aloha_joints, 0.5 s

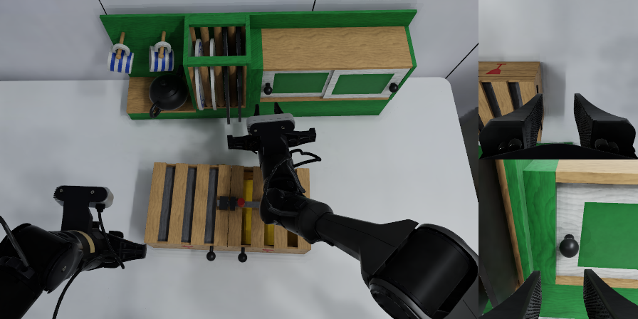R joints 40 121 -63 53 -51 -32, 480 -72 141, 97 3 -26, 4 -100 2, 31. L joints -26 75 -45 4 54 -22, 227 217 161, 18 -2 -98, 9 100 0, 33. Camera 137 -3 799, 35 -1 -94, -5 -100 0
[-0.446, 1.312, -0.784, 0.074, 0.938, -0.382, 0.34, 0.706, 2.107, -1.108, 0.930, -0.888, -0.560, 0.31]

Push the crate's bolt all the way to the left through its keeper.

[-0.446, 1.312, -0.784, 0.074, 0.938, -0.382, 0.34, 0.715, 2.086, -1.073, 0.928, -0.922, -0.529, 0.30]
